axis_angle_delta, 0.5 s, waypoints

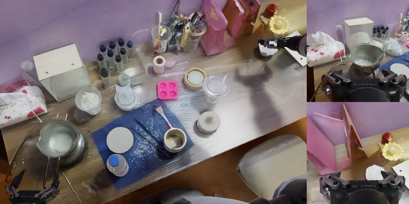R 480 -604 153, 66 -3 -75, -21 -97 -14, 102. L 334 297 180, 78 -35 -53, -41 -91 0, 102. Camera 106 29 999, 34 -14 -93, -39 -92 0

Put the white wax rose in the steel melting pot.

right position: 0.7 -4.6 -6.3; rotation: -0.35 0.65 -0.67 15.0
left position: 0.0 0.0 0.0
